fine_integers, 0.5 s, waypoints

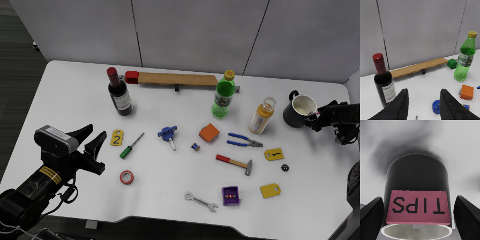R 496 -399 88, 37 32 -87, -64 77 1, 68. L 243 217 343, 88 -33 -33, -35 -94 0, 32. Camera -4 -7 938, 46 5 -89, 12 -99 0
49643,-39864,8833,-8944,24939,2464,6751,24309,21742,34301,23668,-4277,16767,3159

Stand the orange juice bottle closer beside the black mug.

47815,-41311,12873,-8921,24999,2471,6774,24307,21743,34304,23655,-4272,16781,3240
